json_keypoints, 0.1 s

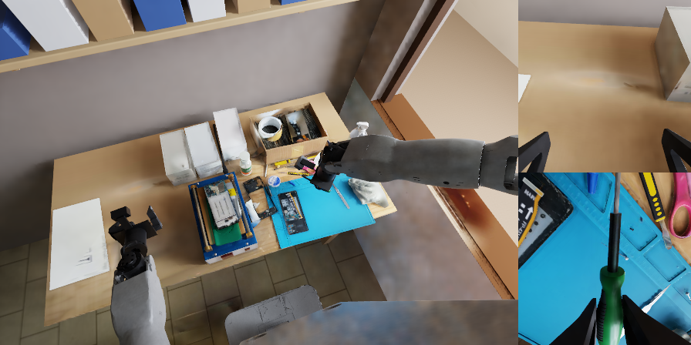R 469 -280 75, 3 2 -100, 67 -74 1, 21. L 549 338 121, 89 6 -44, 7 -100 0, 89. Base. Head -18 62. Camera 178 37 915, 43 -14 -89, -32 -95 -1
{"right": {"points": [465.3, -281.9, 194.9, 455.4, -264.7, 74.8, 482.6, -294.9, 75.1]}, "left": {"points": [441.1, 330.6, 174.1, 552.3, 283.3, 121.1, 544.7, 392.3, 120.8]}, "base": [0.0, 0.0, 0.000], "head": [-0.317, 1.086]}

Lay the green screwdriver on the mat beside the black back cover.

{"right": {"points": [449.1, -272.7, 192.9, 444.4, -259.8, 72.8, 460.2, -283.8, 73.1]}, "left": {"points": [441.2, 330.7, 174.0, 552.2, 283.4, 121.0, 544.8, 392.3, 120.7]}, "base": [0.0, 0.0, 0.001]}
